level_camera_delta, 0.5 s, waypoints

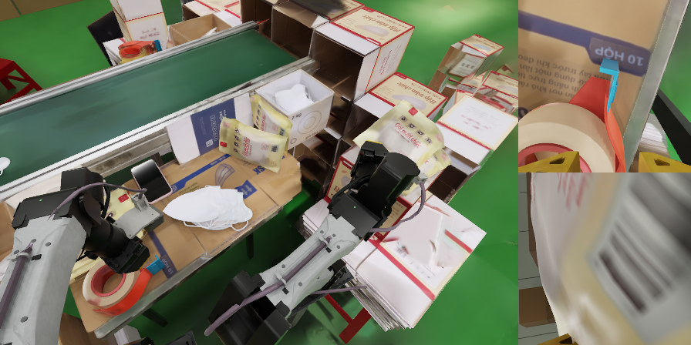R 259 493 432, 23 22 95, -8 98 -21, 17. L -261 587 220, 11 98 14, 81 -1 -58, 26. Camera 726, 1 80 60, 100 -1 0

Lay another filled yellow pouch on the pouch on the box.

R510523495497507502524 L500500500500499501501
